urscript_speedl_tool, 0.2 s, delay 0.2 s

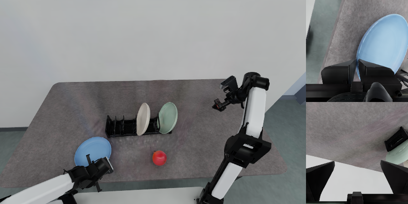R 359 577 497, -25 87 43, -86 1 -51, 92. L -278 794 228, -18 88 45, -39 -48 78, 5. Camera 834, 1 75 66, 100 -1 0

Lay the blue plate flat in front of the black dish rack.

speedl(in_tool([0.000, 0.000, 0.000, 0.00, 0.00, 0.00]), a=5) # right
rq_move(0) # right
speedl(in_tool([0.001, -0.003, 0.003, 0.00, -0.01, -0.01]), a=5) # left
rq_move(255) # left
